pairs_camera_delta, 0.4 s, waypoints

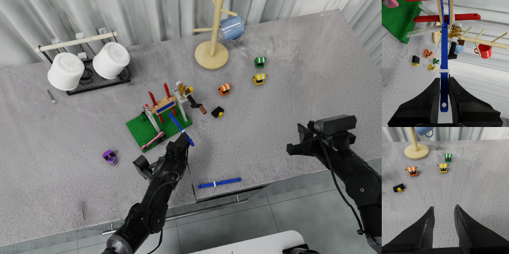R 297 1 631, -17 -51 85, 98 -19 8, 27. L -17 36 661, 36 -76 54, -9 -60 -79, 9. Camera 759, -1 -40 -92

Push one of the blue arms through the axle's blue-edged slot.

R: position x=+0 y=+0 z=+0 grip=+1 | L: position x=+5 y=-14 z=+7 rotation rx=+1.7 ry=+1.5 rz=-2.3 grip=-9
